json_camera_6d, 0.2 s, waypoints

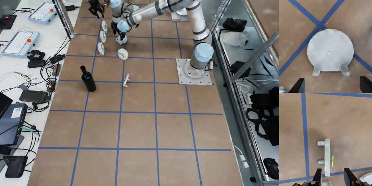R -327 -644 1339, 23 50 84, 97 -10 -21, 40. L -177 -468 1326, -7 46 89, 67 68 -30, 88. Camera 1008, 4 -48 -88
{"right": {"position": [-0.327, -0.644, 1.339], "rotation": [0.023, -0.861, 0.508, 0.973, -0.098, -0.210], "gripper": 0.040}, "left": {"position": [-0.177, -0.468, 1.326], "rotation": [0.741, -0.571, 0.354, 0.668, 0.681, -0.299], "gripper": 0.088}}

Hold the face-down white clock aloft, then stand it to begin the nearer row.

{"right": {"position": [-0.327, -0.644, 1.339], "rotation": [0.021, -0.861, 0.508, 0.973, -0.099, -0.207], "gripper": 0.040}, "left": {"position": [-0.178, -0.464, 1.335], "rotation": [0.739, -0.568, 0.362, 0.670, 0.672, -0.314], "gripper": 0.088}}
